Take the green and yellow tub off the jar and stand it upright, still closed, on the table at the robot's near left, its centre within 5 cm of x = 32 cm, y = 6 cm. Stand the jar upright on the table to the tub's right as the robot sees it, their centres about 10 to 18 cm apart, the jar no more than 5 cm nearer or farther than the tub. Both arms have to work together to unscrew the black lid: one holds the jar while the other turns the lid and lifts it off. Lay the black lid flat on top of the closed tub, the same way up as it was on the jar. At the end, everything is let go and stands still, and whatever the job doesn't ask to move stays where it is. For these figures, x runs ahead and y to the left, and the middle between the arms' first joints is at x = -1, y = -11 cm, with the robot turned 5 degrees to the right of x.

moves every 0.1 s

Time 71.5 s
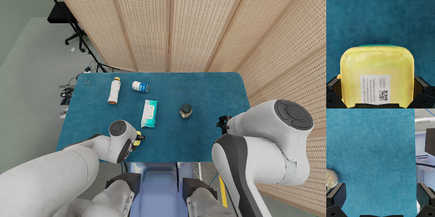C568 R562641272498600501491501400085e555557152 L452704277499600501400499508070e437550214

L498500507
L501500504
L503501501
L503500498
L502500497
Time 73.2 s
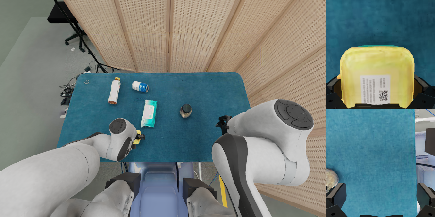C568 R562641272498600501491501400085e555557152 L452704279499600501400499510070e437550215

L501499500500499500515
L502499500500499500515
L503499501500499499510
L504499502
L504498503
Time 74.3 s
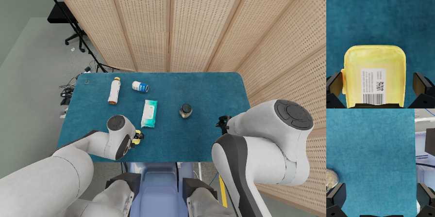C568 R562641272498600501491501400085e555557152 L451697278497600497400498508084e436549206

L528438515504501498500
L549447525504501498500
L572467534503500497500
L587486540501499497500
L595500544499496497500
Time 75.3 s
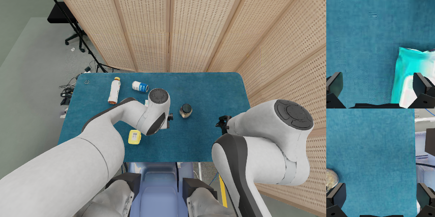C568 R562641272498600501491501400085e555557152 L498678302499600502400499499084e445552218

L592513553499492499500
L591513552499493500500
L586516549499493500500
L580519546499493500500
L568521540500493500500
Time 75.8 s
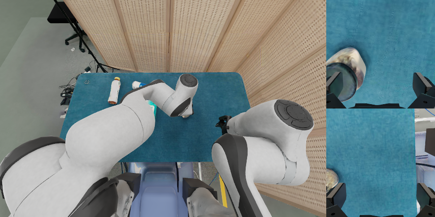C568 R562641272498600501491501400085e555557152 L525679318499600500401499488084e455563238

L558521535500494500500
L543519527501496500500
L533516522501497501500
L523512515
L516510510
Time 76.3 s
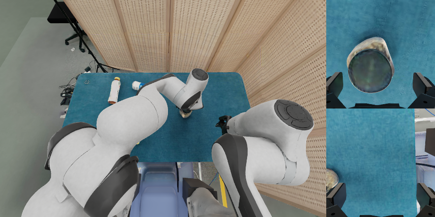C568 R562641272498600501491501400085e555557152 L537682325500600499402500482084e462571247

L512508507
L510508505
L510509504
L510509504
L510509503
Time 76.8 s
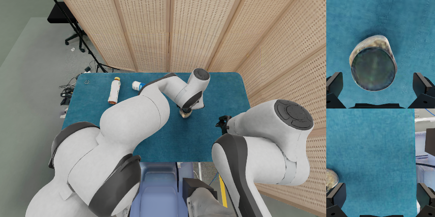C568 R562641272498600501491501400085e555557152 L538683326499600500402499482084e463572247

L508507503
L505504503
L501501503
L499499503
L498498501
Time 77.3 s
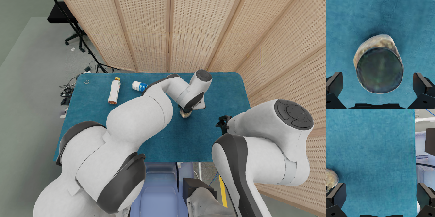C568 R562641272498600501491501400085e555557152 L540685327498600500402498483084e465574248

L499498500
L499498499
L499499498
L498499498
L498499498
L498499498
L498499498
L498499498
L498499498
L498499498
L499499497
L499499497
L499499497
L499499498
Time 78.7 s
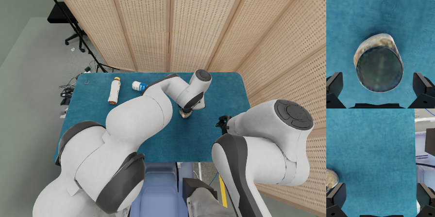C568 R562641272498600501491501400085e555557152 L540685327499600501402499483084e464574248

hold
hold
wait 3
L500503500
L500506500
L499513501
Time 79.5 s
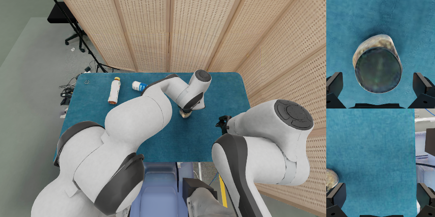C568 R562641272498600501491501400085e555557152 L539685326499600501402499483084e464574248

L499519501
L499520502
L500520503
L501515504
L502511505
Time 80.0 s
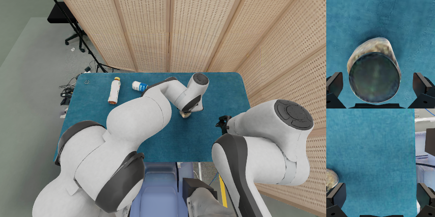C568 R562641272498600501491501400085e555557152 L538689325499600500401499483084e464574249

L503508506
L503507506
L503507506
L503506506
L503505506
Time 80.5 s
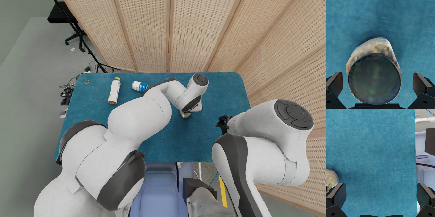C568 R562641272498600501491501400085e555557152 L538691325499600500401499483084e464575249

L503503506
L503500505
L502499503
L501498501
hold
